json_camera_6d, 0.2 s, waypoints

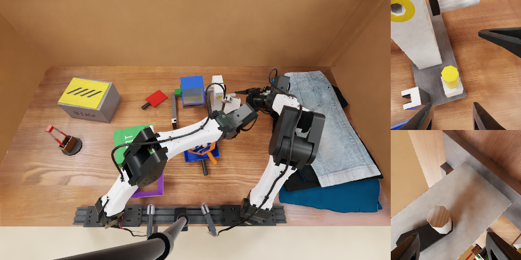R 186 -138 855, -72 -21 66, 5 93 36, 53. L 129 -51 801, 10 -28 95, 99 16 -6, 33. Camera 805, 0 -46 -89
{"right": {"position": [0.186, -0.138, 0.855], "rotation": [0.694, -0.290, 0.659, 0.051, 0.933, 0.357], "gripper": 0.053}, "left": {"position": [0.129, -0.051, 0.801], "rotation": [0.137, -0.947, -0.292, 0.985, 0.162, -0.060], "gripper": 0.033}}

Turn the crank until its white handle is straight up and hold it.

{"right": {"position": [0.179, -0.152, 0.859], "rotation": [0.703, -0.308, 0.641, 0.065, 0.925, 0.374], "gripper": 0.054}, "left": {"position": [0.129, -0.049, 0.803], "rotation": [0.138, -0.948, -0.287, 0.985, 0.161, -0.058], "gripper": 0.034}}
